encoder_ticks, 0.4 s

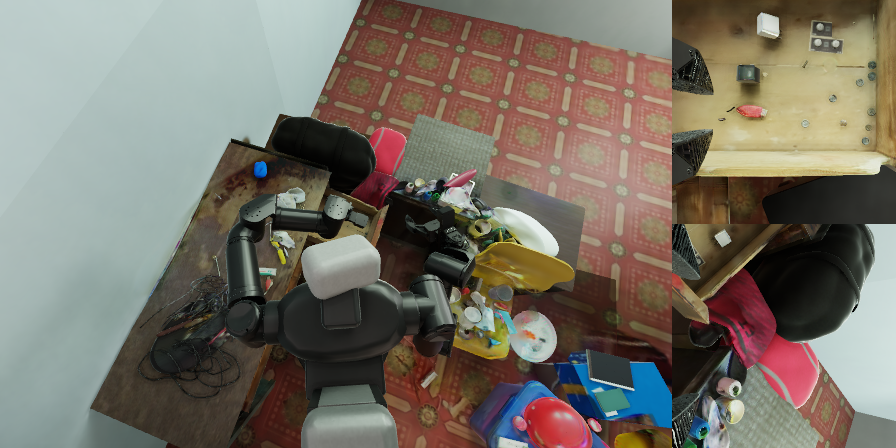R joints 19 -8 -27 -153 17 70 59, 381 -332 122, 78 23 -58, 29 -96 1, 92. L joints 101 166 73 -102 -2 70 -69, 395 16 -21, 4 13 -99, -91 41 2, 30. Camera 4 3 1162, 31 -1 -95, -7 -100 -1
2260,1957,1741,311,2244,2840,2722,92,3196,3941,2884,886,2026,2846,1263,30

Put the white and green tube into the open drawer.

2260,1957,1741,311,2244,2840,2722,92,3129,3784,2977,606,2052,2990,1216,31
